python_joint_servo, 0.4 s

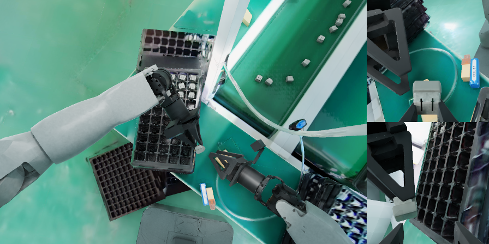R joints -24 -55 58 117 -111 -14 -6, 471 -13 217, 42 84 -33, 26 -46 -85, 43. L joints 64 40 -87 -79 46 -46 85, 493 47 224, -65 -65 -39, -49 75 -44, 17. Camera 404 68 918, 20 5 -98, 19 -98 -1
right.servo_j([-0.410, -0.954, 1.006, 2.034, -1.931, -0.236, -0.110])
right.gripper.move(0.043)
left.servo_j([1.111, 0.692, -1.518, -1.372, 0.795, -0.810, 1.488])
left.gripper.move(0.017)

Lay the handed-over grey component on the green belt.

right.servo_j([-0.344, -1.031, 1.000, 2.053, -1.874, -0.209, 0.131])
right.gripper.move(0.044)
left.servo_j([1.028, 0.662, -1.481, -1.361, 0.936, -0.841, 1.519])
left.gripper.move(0.010)
